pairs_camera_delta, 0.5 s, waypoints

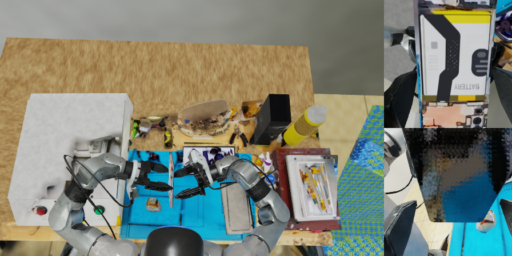R -47 172 849, -95 32 2, -16 -52 84, 81. L -70 148 832, 91 26 33, -16 -52 84, 73. Camera 1034, 0 -34 -94

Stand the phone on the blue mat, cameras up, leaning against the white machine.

R: position x=-11 y=+5 z=+2 rotation rx=-0.7 ry=+0.2 rz=+0.0 grip=+1 | L: position x=+0 y=+0 z=+0 rotation rx=+0.0 ry=+0.0 rz=+0.0 grip=-41
